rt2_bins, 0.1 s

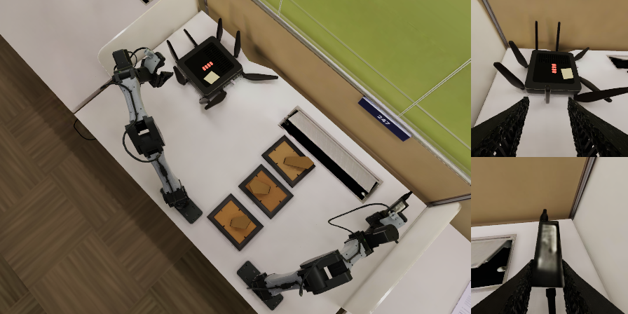R 551 -400 71, 86 -10 -49, -13 -99 -1, 40. L 323 635 183, 84 -10 -53, -8 -99 6, 61. Camera 38 -50 1384, 18 18 -97, 71 -70 0

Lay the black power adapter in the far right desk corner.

0 128 128 128 128 128 128 255 128 128 128 128 128 128 93
